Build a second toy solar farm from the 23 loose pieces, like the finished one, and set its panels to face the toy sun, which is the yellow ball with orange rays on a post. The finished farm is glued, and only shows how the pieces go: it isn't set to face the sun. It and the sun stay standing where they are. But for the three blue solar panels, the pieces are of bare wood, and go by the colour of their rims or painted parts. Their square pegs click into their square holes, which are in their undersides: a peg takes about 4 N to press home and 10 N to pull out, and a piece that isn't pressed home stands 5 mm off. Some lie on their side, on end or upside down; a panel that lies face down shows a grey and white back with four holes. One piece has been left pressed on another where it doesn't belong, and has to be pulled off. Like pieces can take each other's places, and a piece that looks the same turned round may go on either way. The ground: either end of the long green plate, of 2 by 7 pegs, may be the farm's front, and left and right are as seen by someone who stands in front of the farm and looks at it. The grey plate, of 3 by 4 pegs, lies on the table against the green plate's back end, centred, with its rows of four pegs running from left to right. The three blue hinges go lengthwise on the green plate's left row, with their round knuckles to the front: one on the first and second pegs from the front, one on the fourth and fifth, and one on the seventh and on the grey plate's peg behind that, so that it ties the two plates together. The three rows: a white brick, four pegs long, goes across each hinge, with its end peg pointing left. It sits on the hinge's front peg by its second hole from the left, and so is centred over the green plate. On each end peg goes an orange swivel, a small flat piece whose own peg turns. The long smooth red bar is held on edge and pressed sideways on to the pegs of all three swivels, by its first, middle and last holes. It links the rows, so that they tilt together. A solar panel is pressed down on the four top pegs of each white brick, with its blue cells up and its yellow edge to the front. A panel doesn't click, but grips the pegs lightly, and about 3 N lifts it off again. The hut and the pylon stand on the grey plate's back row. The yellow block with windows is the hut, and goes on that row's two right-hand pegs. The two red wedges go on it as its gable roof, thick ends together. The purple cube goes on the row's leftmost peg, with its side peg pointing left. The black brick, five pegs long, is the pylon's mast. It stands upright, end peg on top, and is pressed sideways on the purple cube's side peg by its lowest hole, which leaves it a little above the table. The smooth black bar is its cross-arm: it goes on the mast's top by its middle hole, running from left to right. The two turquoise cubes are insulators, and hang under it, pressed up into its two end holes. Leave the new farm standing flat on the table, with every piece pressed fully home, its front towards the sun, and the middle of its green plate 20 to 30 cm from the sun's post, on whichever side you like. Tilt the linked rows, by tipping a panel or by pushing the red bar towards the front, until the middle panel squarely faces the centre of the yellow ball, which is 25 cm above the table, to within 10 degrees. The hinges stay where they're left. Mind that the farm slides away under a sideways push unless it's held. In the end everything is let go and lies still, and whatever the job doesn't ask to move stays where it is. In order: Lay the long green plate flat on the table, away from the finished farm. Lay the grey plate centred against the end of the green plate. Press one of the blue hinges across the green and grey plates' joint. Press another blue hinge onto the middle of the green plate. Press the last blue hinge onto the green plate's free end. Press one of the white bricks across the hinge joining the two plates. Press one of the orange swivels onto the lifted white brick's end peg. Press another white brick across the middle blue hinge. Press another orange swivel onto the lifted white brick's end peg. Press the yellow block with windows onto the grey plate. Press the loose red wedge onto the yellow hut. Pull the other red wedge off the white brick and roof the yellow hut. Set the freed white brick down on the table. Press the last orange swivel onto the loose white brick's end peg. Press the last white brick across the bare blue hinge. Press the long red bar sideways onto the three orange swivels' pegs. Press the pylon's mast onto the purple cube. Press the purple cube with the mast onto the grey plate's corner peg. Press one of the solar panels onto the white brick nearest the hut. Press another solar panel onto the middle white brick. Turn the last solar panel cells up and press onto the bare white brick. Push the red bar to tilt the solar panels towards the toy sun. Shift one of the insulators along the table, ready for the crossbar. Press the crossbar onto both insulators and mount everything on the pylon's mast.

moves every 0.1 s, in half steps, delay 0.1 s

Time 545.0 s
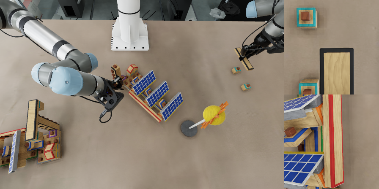C564 R478651328536587535438550439031 L651645382500600500401500484032

hold
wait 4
L508512489
L519524480
L538544460
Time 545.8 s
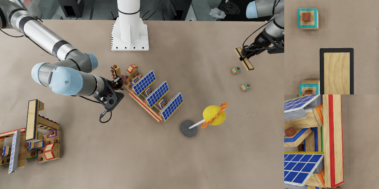C564 R478651328536587535438550439031 L652646382500600500401500484032

L556560440
L566572429500498500490
L570580424
L559580434
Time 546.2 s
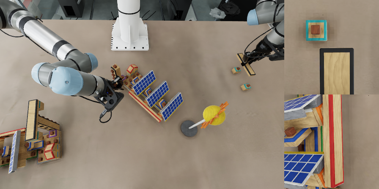C564 R478651328536587535438550439031 L658652376500600500401500484032

L549578445
L532566465
L518554478
L510538489
